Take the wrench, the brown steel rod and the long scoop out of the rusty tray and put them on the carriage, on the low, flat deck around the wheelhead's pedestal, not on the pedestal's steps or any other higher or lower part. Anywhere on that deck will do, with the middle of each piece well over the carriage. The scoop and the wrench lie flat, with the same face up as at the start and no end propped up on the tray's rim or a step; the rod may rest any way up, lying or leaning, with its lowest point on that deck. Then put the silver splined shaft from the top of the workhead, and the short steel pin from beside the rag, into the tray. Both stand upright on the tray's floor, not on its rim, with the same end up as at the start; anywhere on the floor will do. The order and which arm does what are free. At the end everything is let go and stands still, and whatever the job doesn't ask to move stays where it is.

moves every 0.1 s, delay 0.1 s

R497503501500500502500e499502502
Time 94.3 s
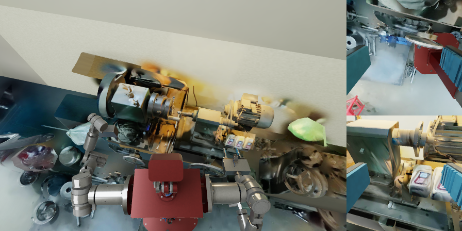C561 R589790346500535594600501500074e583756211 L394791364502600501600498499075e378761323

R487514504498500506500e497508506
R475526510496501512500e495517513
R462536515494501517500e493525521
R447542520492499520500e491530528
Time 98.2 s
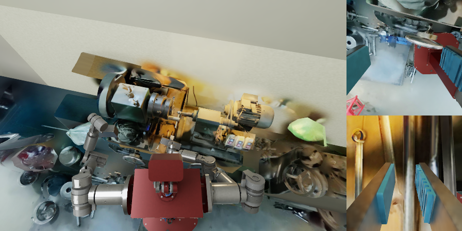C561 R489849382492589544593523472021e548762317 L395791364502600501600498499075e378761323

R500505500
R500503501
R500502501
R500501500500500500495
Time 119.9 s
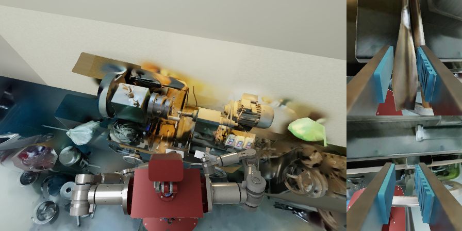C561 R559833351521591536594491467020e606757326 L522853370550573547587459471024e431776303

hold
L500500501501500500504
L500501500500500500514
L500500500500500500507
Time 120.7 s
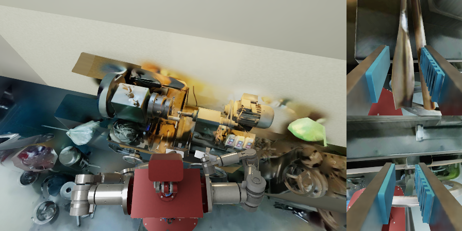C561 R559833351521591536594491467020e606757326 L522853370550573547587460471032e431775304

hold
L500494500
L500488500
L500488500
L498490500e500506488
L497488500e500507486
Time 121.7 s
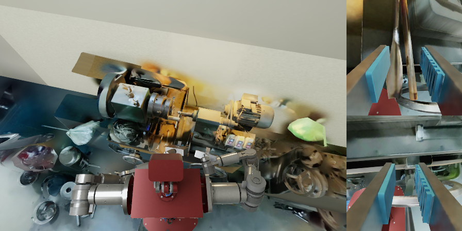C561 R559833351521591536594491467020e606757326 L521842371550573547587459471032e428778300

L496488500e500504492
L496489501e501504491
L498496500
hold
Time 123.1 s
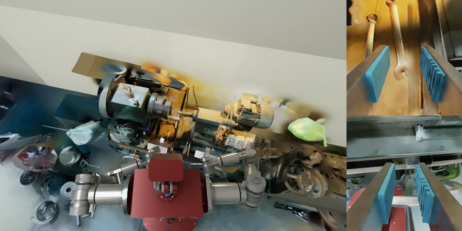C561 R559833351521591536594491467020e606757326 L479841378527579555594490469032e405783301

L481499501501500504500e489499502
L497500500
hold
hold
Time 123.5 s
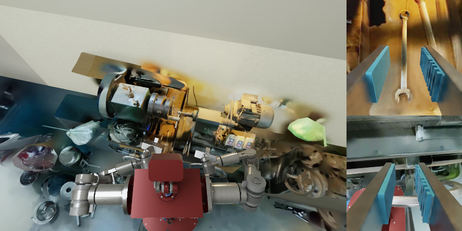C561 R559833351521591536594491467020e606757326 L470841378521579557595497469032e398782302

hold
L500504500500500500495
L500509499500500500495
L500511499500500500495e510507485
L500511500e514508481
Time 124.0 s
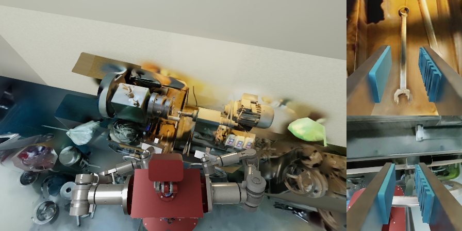C561 R559833351521591536594491467020e606757326 L470844378522579557595497468027e399783301

L500511499
L500511499
L500510500e512504487
L500510500e514505485
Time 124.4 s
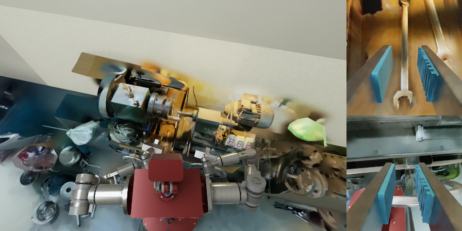C561 R559833351521591536594491467020e606757326 L470849378522579557595497468026e402785296

L501508499
L500505500
L500503500
L500502500e508501493
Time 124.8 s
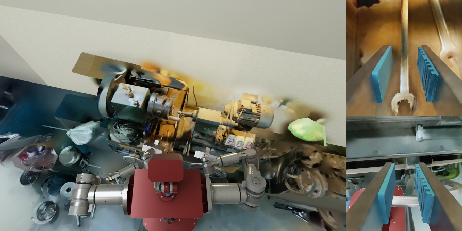C561 R559833351521591536594491467020e606757326 L470851378522580556595497468026e405786292

L500502500500500500486e509502493
L500502500499499500486
L501501500499500500488
L501501498499500500491
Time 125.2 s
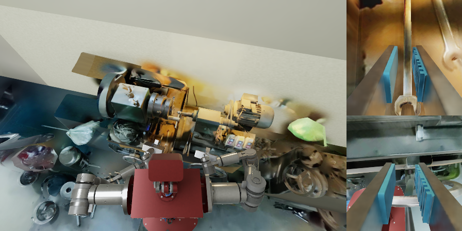C561 R559833351521591536594491467020e606757326 L469852379521580557595498468011e407786291

hold
L500501497
L500500499
L500494500
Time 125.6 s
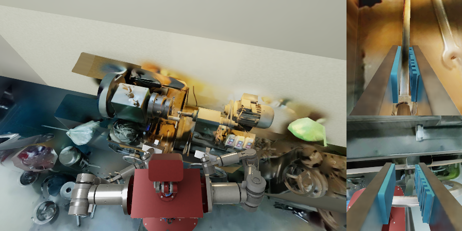C561 R559833351521591536594491467020e606757326 L469852378521580556595498469008e407786291

L500488500
L500491500
L500491500
L500488500
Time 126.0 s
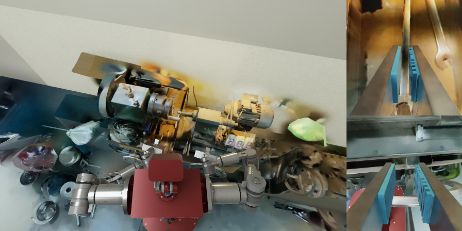C561 R559833351521591536594491467020e606757326 L470848378521580556595497469008e407786291

L500486500e503501496
L500487500e504501495
L500488499
L501487500
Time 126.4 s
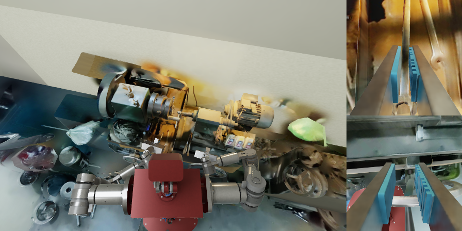C561 R559833351521591536594491467020e606757326 L469842378521580556595497469008e408786290

L500491500
L500497499
hold
hold
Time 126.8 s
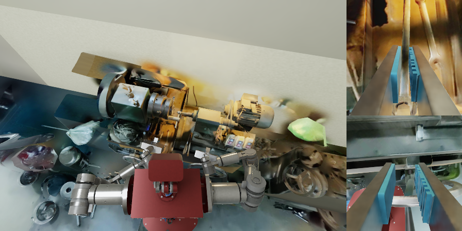C561 R559833351521591536594491467020e606757326 L469840378521580556595497469008e408786291

hold
L508500501500501499500e501499502
L527502502500502495500e507497510
L548503502499502491500e513493518
L562503501497503489500e519489525
L567502500496504488500e522485529
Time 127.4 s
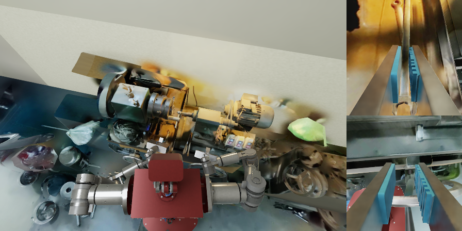C561 R559833351521591536594491467020e606757326 L488841378532578553593485466008e413783297

L564502500496503489500e523482530
L555501500496502490500e523481528
L543500501497501492500e520481523
L530499503497500495500e516484517
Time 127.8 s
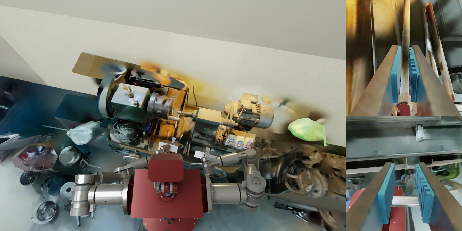C561 R559833351521591536594491467020e606757326 L510842378544576548589471465008e421777307

L517498503498500497500e510490510
L506499501e503496504
hold
hold
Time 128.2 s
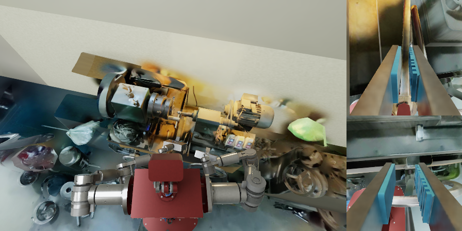C561 R559833351521591536594491467020e606757326 L516842379547575546588466465008e425773312

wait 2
L501505500
L502509500
L503510500
L503510500e513503486
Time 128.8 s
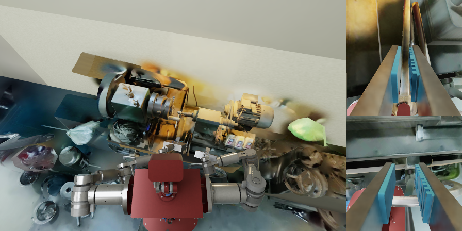C561 R559833351521591536594491467020e606757326 L517845379547575546588466465008e426773311

L501511500e513504484
L501511499
L501510500
L501509500
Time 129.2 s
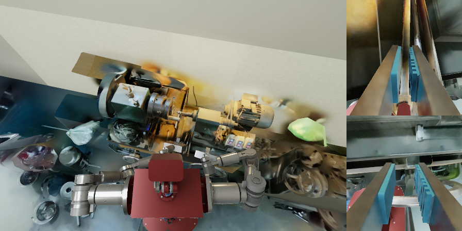C561 R559833351521591536594491467020e606757326 L517850379547575546588466466008e430773308

L500507500
L500504500
L501503500
L500502500
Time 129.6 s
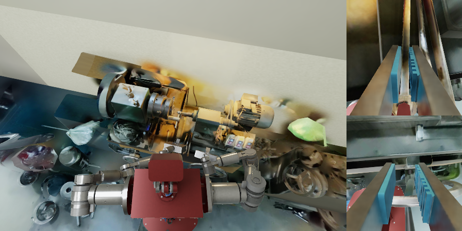C561 R559833351521591536594491467020e606757326 L517853378547575546588466466008e431772310

L500501500
hold
L500501500501500500507
L500500500501500500507
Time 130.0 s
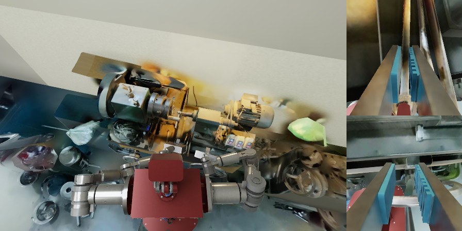C561 R559833351521591536594491467020e606757326 L517853379547575546588466466009e431771310

hold
hold
hold
hold
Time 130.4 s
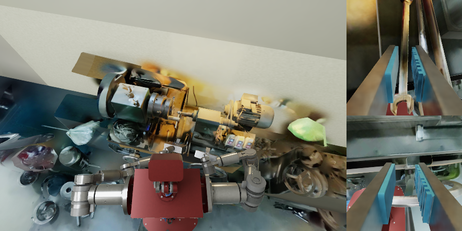C561 R559833351521591536594491467020e606757326 L517853379547575547588466465013e431772310

L500494500
L500488500
L500488500
L498489501500500500512
L497488501500500500512e499507489
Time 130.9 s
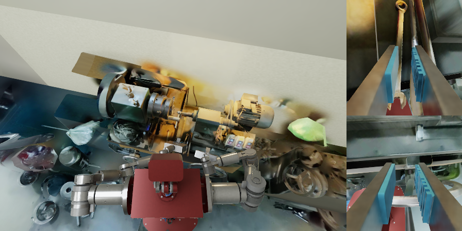C561 R559833351521591536594491467020e606757326 L518848379548575547587466465018e429773310

L497487501e501508486
L496488499
L498491500
L497491501500500500509
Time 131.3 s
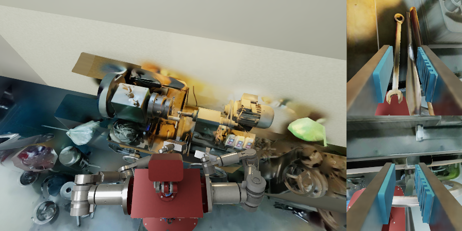C561 R559833351521591536594491467020e606757326 L516842379548574547587466465025e427775307

L496488501500500501509
L497489500e501503494
L498494500e502503493
L500499500
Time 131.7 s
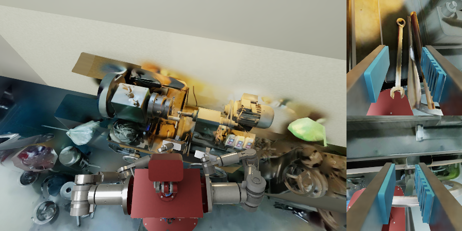C561 R559833351521591536594491467020e606757326 L515839379547575547588467465033e426776307

hold
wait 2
L492501504e497502500
L473502513500498503500e490504499
L448503524501496508500e483507498
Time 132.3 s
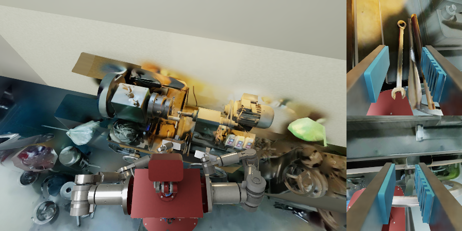C561 R559833351521591536594491467020e606757326 L512838381546575547588468465033e425776306

L426504530502495511500e476509496
L409502531501494512500e471510494
L400498529501494513500e470509493
L400494524501495513500e471507493
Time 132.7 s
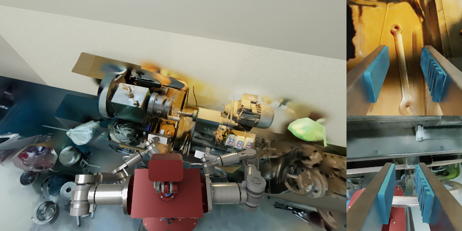C561 R559833351521591536594491467020e606757326 L478839393529580552594484471033e415780304

L408492516500496512500e474505494
L427492509500496509500e479504495
L457495504500498505500e488502496
L484498501e496501499
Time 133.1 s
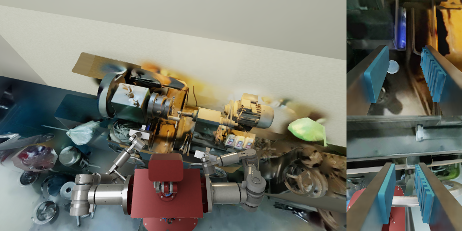C561 R559833351521591536594491467020e606757326 L443836399513584553597499477033e406782302

L498500500
L500500500
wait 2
L500506500
L499511500
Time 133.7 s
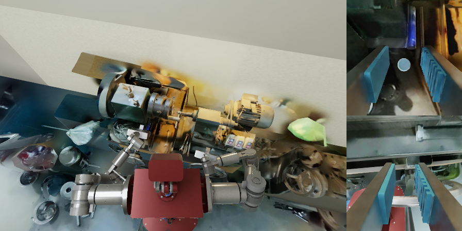C561 R559833351521591536594491467020e606757326 L441836399513584553597500477033e405782301

L499512499500500501505
L499512499501500501505
L499511500e493500500
L500511500e492499503
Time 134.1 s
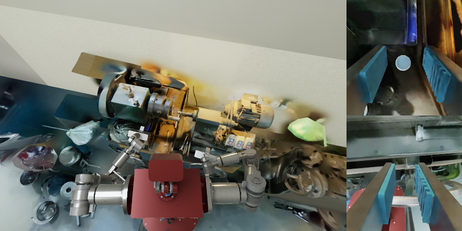C561 R559833351521591536594491467020e606757326 L441841399512584553597501477038e404783300

L499512500
L500511500
L500511500
L500511500
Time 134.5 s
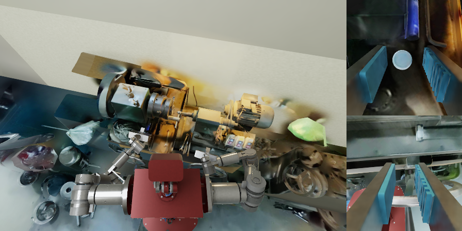C561 R559833351521591536594491467020e606757326 L441846399512584553597501476038e403783300

L499506500
L499501500500500500482
L500500501500500500482
L500500500500500500493
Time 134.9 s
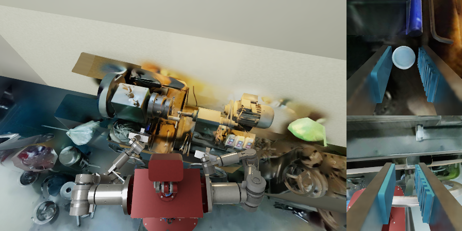C561 R559833351521591536594491467020e606757326 L441848399512584553597501476025e403783300

hold
hold
hold
L500500500500500500489
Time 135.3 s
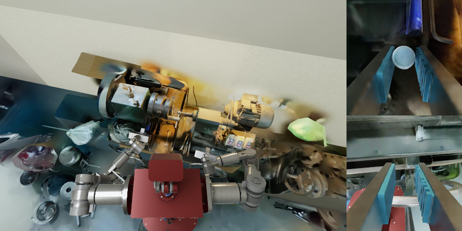C561 R559833351521591536594491467020e606757326 L441848399512584553597501476022e403783300

L500500500500500500489
L501500500500500500493
L501499501500500500493
L500500500500500500493
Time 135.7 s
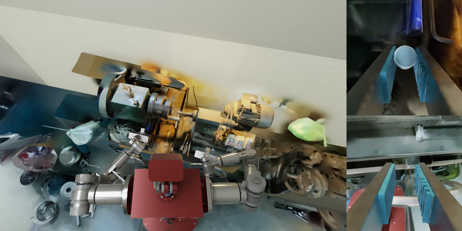C561 R559833351521591536594491467020e606757326 L441848399512584553597501476018e403783300

L500495499
L500489500
L502488499
L503487499e496499504
L503487498e495498505
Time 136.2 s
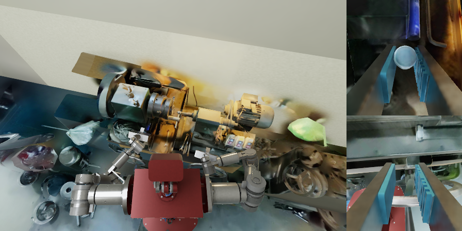C561 R559833351521591536594491467020e606757326 L441844398512584553597501477018e403783300

L502492499
L503493499
L504490498
L502493499
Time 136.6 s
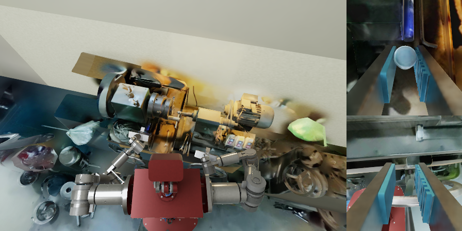C561 R559833351521591536594491467020e606757326 L442840397512584553597501477018e401783301

hold
hold
hold
L504500498e500499501
L514502491499500500490e500499502
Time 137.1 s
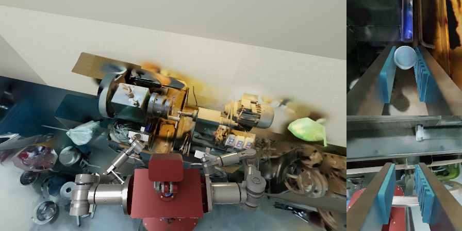C561 R559833351521591536594491467020e606757326 L443839397512584553597501477018e401783301

L525503482e500499502
L533504473499500500504e499500502
L536505467e499500502
L534505465500501501490e500500501
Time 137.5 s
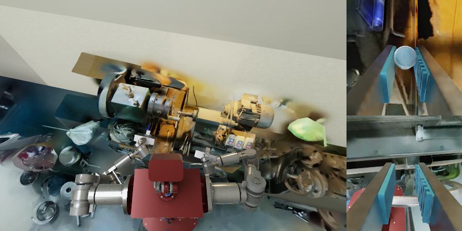C561 R559833351521591536594491467020e606757326 L455840388512584552597500478018e402782302

L529505466e500500501
L522504471501501500504e499500500
L512503482e498501499
L504502493501500500490e499500499
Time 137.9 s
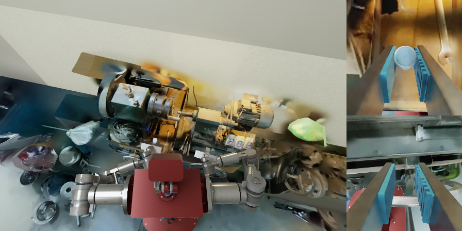C561 R559833351521591536594491467020e606757326 L467842375513584553597500476018e402782302

hold
L499499501500500500504
hold
L500500500500500500490
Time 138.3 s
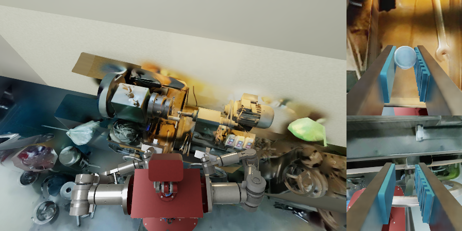C561 R559833351521591536594491467020e606757326 L467842375512584553597500477018e401782302

hold
L499505500500500500504
L498509500
L498510500500500500490e507506485
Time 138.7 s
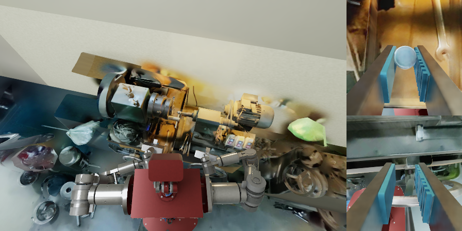C561 R559833351521591536594491467020e606757326 L467843374513584553597500477018e401783302

L499510500e511508481
L500511499499500499504
L500510500
L500507500500500500490e511504486
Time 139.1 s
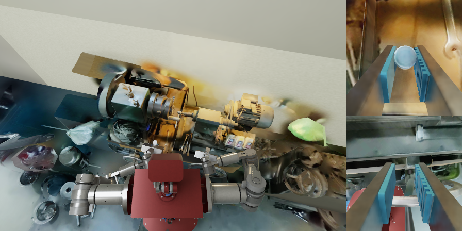C561 R559833351521591536594491467020e606757326 L466848375513584553597500477018e404785297

L500505500e514505483
L501504499500499500504
L500502500
L501501500500500500490
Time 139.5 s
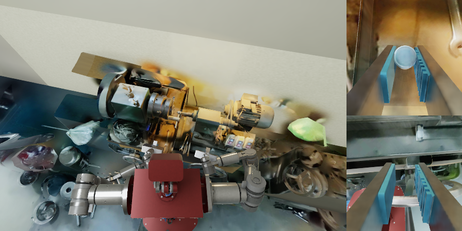C561 R559833351521591536594491467020e606757326 L465850374512584553597501477018e407786292

L501501500e506502493
L500500500500500500520e506502492
L500500500500500500520
L500500500500500500507
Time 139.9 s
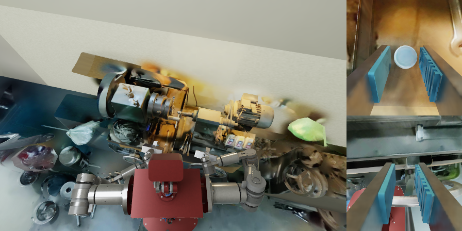C561 R559833351521591536594491467020e606757326 L465851374512584553597501477033e408786291

hold
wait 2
L500494500
L500488500
L500491500
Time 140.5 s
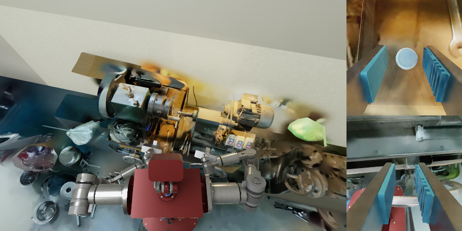C561 R559833351521591536594491467020e606757326 L465849375512584553597501477037e408786291

L500491499500500500508
L500488497500500500508
L499487497e504501493
L499487497e504501493
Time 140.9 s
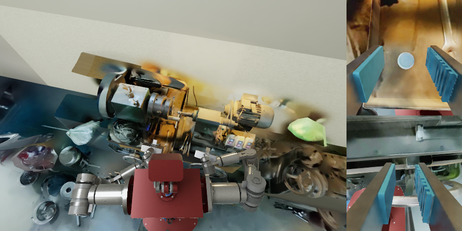C561 R559833351521591536594491467020e606757326 L465844374512584553597501477044e409786291

L499488496500500499508
L499487496500500500508
L500491497
L500497499
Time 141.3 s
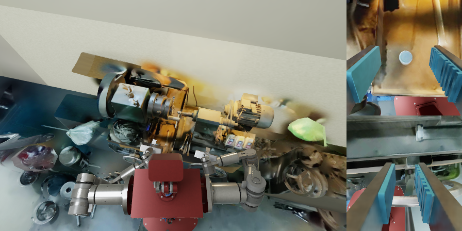C561 R559833351521591536594491467020e606757326 L465839372512584553597500477052e409787289

hold
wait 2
L495493509e500499504
L482474532503498501500e501495517
L468448557506496501500e503489531
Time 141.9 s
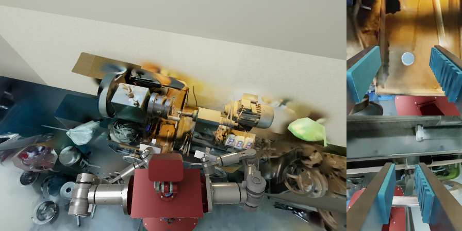C561 R559833351521591536594491467020e606757326 L463836375511584553597501477052e410786291

L459424570507496500500e505483542
L455407569508496498500e507476548
L457398559509498496500e507471548
L463399545510501496500e507469544
